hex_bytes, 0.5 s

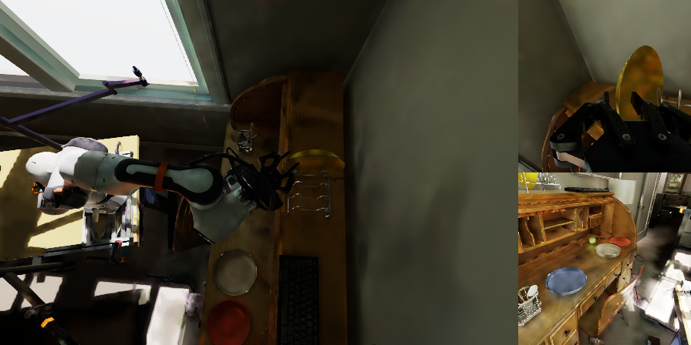R 97 692 243, 71 15 69, 62 33 -71, 39. Camera 1270, 0 96 28, 100 0 0

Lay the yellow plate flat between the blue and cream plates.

80D81280D8008008008CA
